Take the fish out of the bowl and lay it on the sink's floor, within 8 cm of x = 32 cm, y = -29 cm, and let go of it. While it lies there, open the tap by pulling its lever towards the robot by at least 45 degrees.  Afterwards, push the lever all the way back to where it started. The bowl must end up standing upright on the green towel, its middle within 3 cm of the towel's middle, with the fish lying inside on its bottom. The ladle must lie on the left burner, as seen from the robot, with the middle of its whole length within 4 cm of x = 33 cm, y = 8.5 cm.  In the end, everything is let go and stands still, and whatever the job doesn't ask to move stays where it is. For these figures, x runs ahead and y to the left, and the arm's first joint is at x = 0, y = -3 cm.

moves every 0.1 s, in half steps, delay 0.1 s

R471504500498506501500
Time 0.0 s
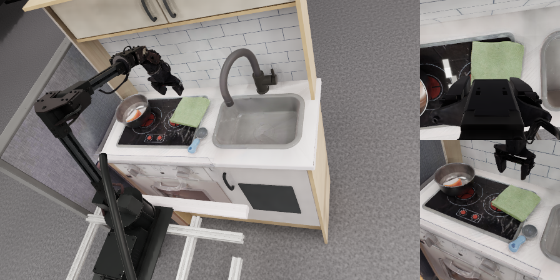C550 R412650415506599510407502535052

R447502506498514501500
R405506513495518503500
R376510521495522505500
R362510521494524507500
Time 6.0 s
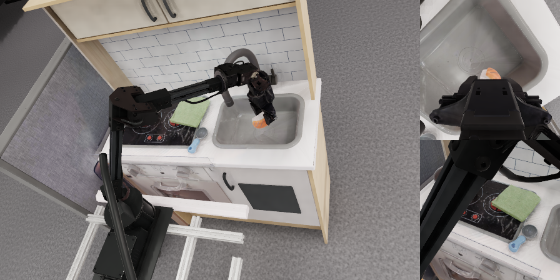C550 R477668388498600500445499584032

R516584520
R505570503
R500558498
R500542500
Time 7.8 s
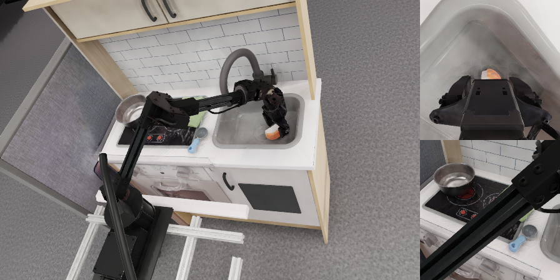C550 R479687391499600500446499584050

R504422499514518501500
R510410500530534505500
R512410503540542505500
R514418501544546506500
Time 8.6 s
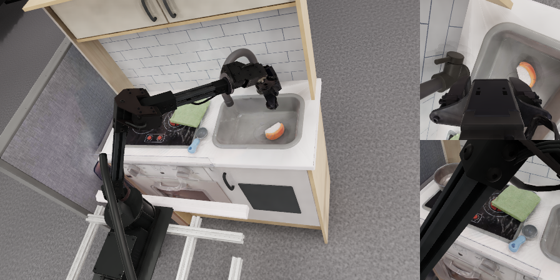C550 R480656402504587549495452587050

R503482568539538507500
R502504560533532508500
R501520549518514504500
R504528538
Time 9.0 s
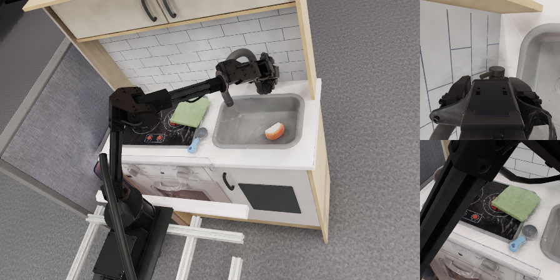C550 R482653412516574565514433573050

R506538528
R507532524
R503520515
R501508504
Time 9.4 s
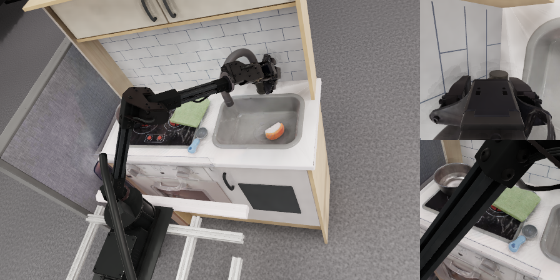C550 R483659417515574565516433572050

hold
hold
hold
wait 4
R502504482509502498485
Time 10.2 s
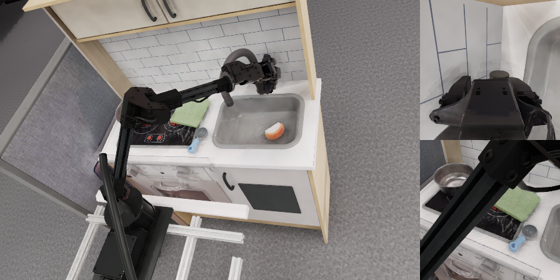C550 R483660418515574566516433572050

R504508464515504495485
R500516463524504495484
R502514466528504494491
R502522466530504497489
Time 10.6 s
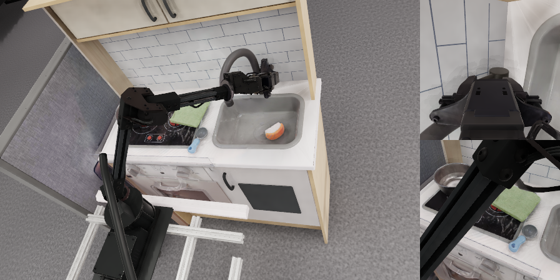C550 R482660417516562577512421561032

R500528471531504497493
R502530474531504499491
R504530474529504499494
R505530477514504501500
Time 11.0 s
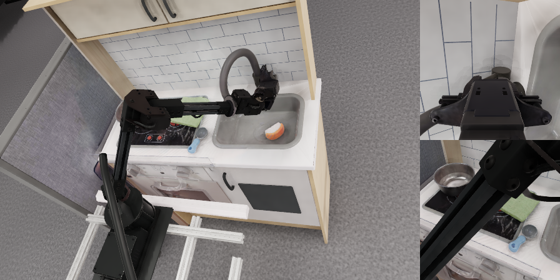C550 R481659415519538590506408538020

R505530479501506506500
R504522482497504503500
R501518488
R499518487
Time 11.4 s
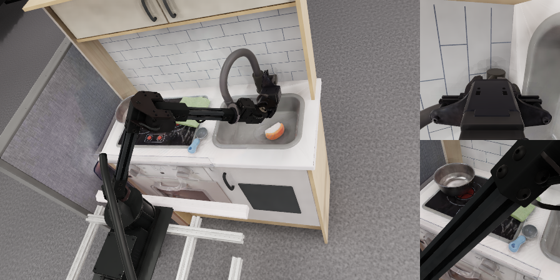C550 R482661414520534592507406533019

R498516489
R500512492
R501508494
hold
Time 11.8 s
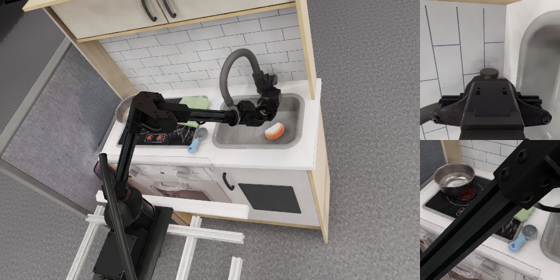C550 R482663413520535591508406534019

hold
hold
hold
R497484512487500501500
R492468525475498502500
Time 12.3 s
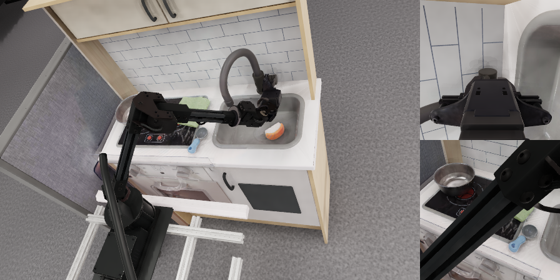C550 R482664412521539590510408538019

R494462527469496501500
R497456530469496499500
R494460534469494503500
R493458539469492503500
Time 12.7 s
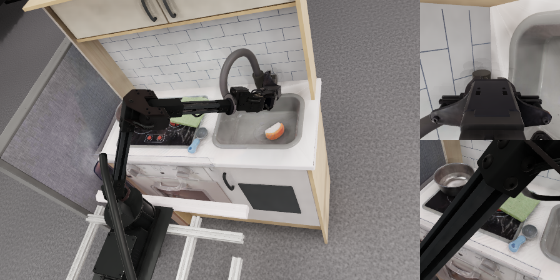C550 R482664412517561578517421558019

R496462542475494500504
R498462551482494500500
R495474550490494500500
R493482546499494496500
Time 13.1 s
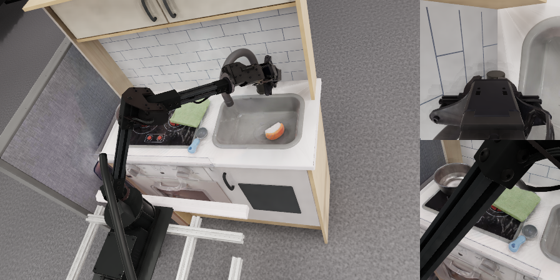C550 R484659416515575565519434572021

R492486535503496497500
R487486528
R486486524
R486486524
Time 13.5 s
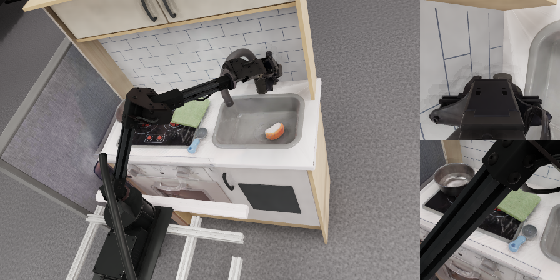C550 R485658418515575564519434573022

R486486524
R486486524500494498500
R487490520
R491490514
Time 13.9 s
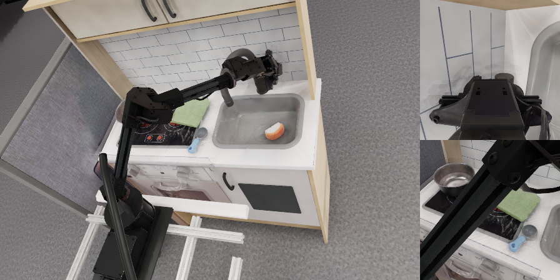C550 R485658419515575564518434573022

R491494510
R494496509
R494496507
R494498507
R497500505
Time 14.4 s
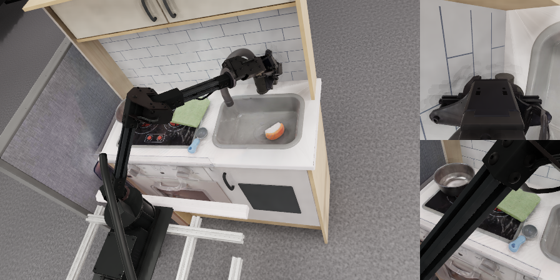C550 R485658419515576564518435574022

R497500503
R497500505
R497500503
hold
R497498503
hold
R504486482502502500507
R508472465502504500507
R501466451502504500517
R507460434500504498514
R511476408492502498515
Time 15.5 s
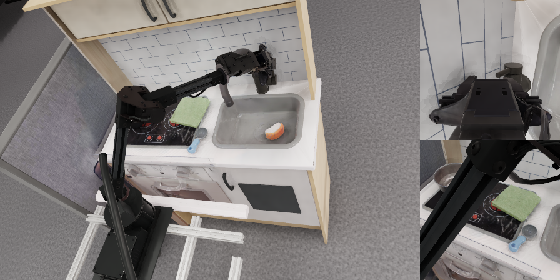C550 R480650419513574566515432572041

R515494391486500499509
R515512380468488497505
R513526382454476495500
R507546397449470496500
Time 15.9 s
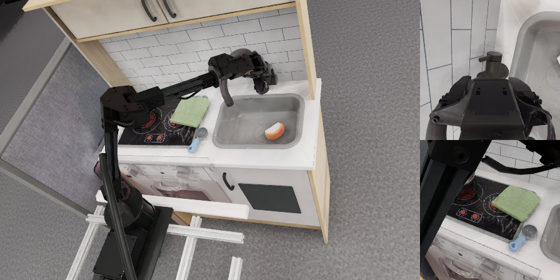C550 R476651406505585553501447585049

R504560411448468496500
R507574424447468498500
R511584437447468498500
R514586450451470499500
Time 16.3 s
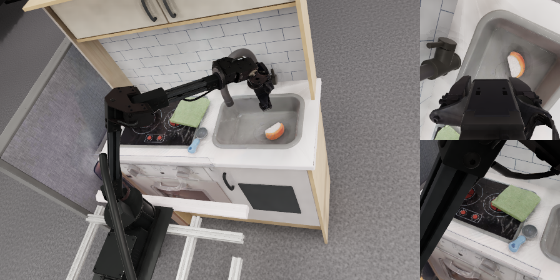C550 R476662394500598520475481595049

R507582461453472499500
R510566465473486500500
R508556465491500504500
R515532462497506503500
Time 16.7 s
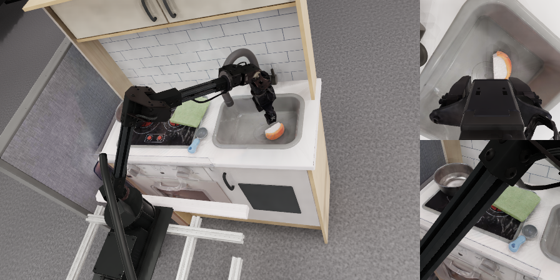C550 R474673394499600501460498592049

R517514463498506501500
R517508461498508501500
R519508461498508501500
R517508461496508501500
R519508461498508501500
R513506472
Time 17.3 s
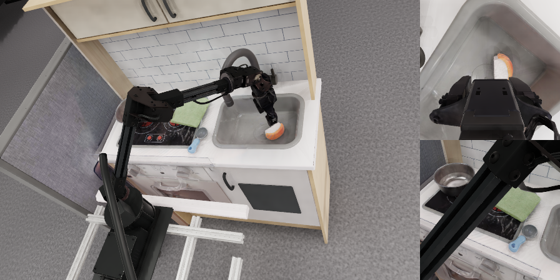C550 R475675394500600502459498591049

R511506478
R505504487
R501504494
hold
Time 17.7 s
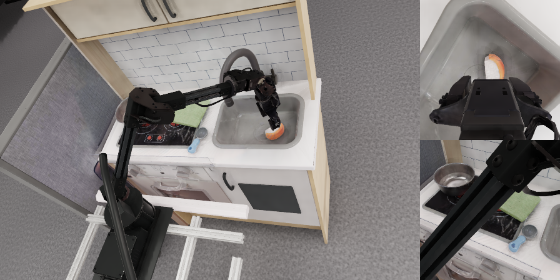C550 R476676391499600501462499592049

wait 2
R502516499500492498500
R500536498500484500500
R496546499500488502500
R496548499500494502500
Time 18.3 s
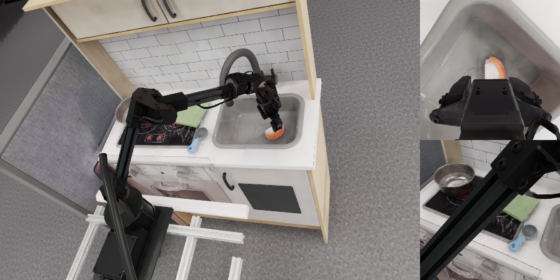C550 R476680391500600502455499589049

R500540500
R500532502
R501516504502500499460
R501504504502500499460
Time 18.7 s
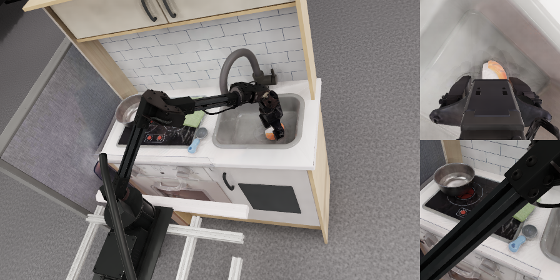C550 R476688390499600500453499588043

R501498504500500500464
R501496504500500500469
R500498502502502500470
R499498504502500500470
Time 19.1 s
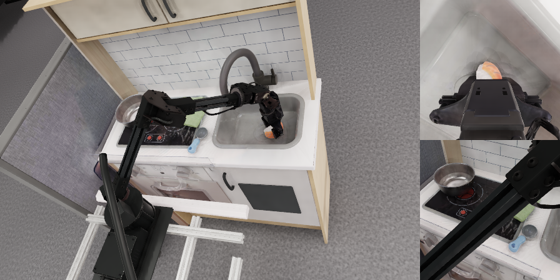C550 R476688390500600501453499588032

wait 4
R499472496498500500490
R497446493498502501490
R497408487
R502374482
R483384459501502494490
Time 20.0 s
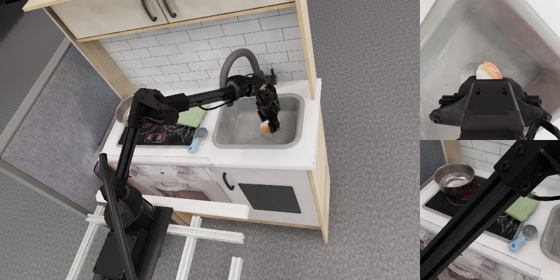C550 R475677389497600500453499588031

R461408438502502492490
R424440431
R401460438
R381474472502498499490
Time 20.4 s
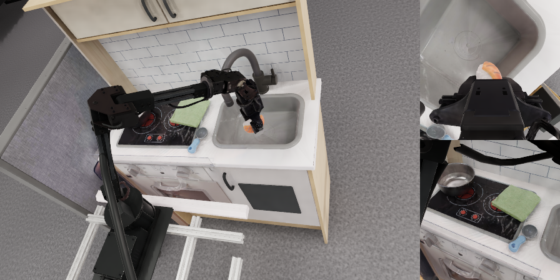C550 R464662378498600500455499589031

R371484507502496499490
R369486541502478499490
R370484564502460499490
R377482572502460500490
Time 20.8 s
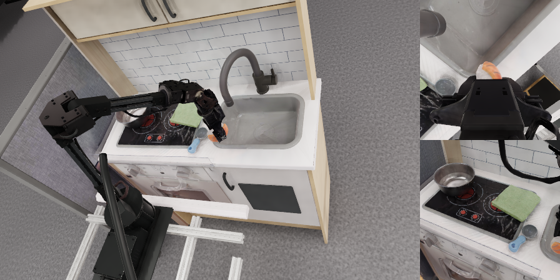C550 R441659377498600500447499585031

R374484573500460502490
R378484576500460500490
R375484578500460500490
R378484574500462500490
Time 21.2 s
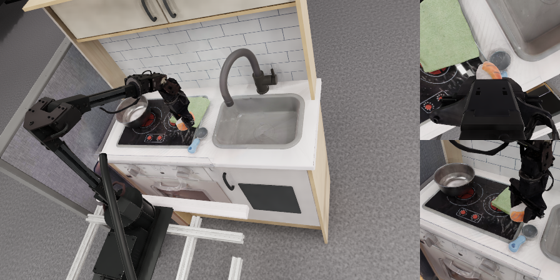C550 R418657391499600499427500569031

R376486576500460498490
R374488573500460498490
R375490571500460500490
R377490568498462500490
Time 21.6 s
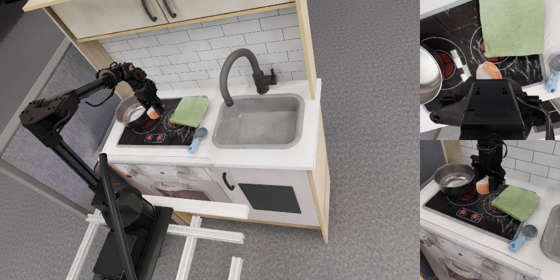C550 R396653406499600500413499549031

R382490567498464500490
R397496556500464498490
R411502547505468497490
R438514527500482500490
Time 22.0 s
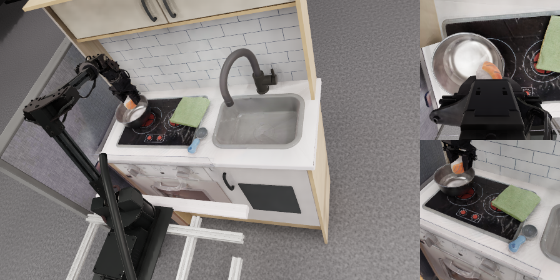C550 R374652420499600501403499526031

R460522513495494503490
R478516505
R489506502
R490498498
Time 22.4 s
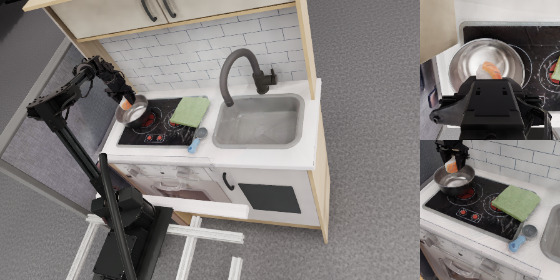C550 R371655422500600500403500523031

R490500498
R490498498
R492498500
R496498501
hold
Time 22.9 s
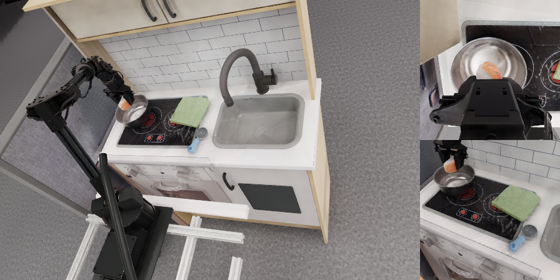C550 R370654422500600500402500522031

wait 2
R498526500
R499550498
R496562499
R499564496
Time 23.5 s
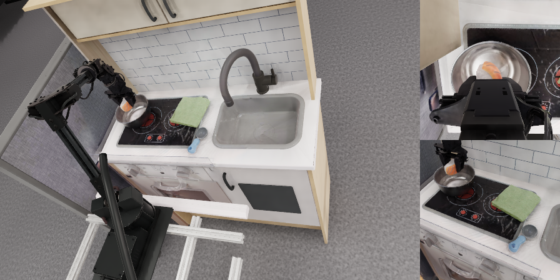C550 R369661422499600501402499521031

R499554496
R501548494
R503528497500500500514
R501512496498500500513
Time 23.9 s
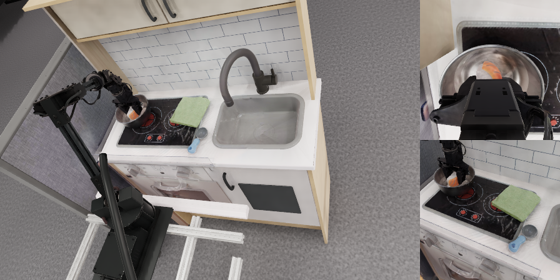C550 R369668422499600500402499521032

R500504498500500500510
hold
hold
hold
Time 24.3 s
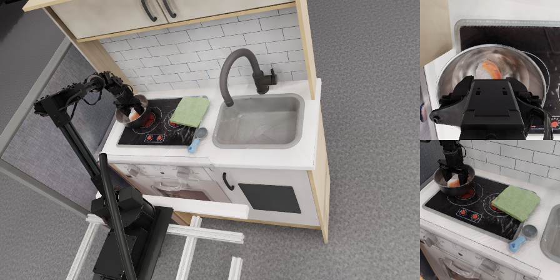C550 R369669422499600500402499521042

hold
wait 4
R505468503501502504500
R511436505504504509500
R529424499505504513494
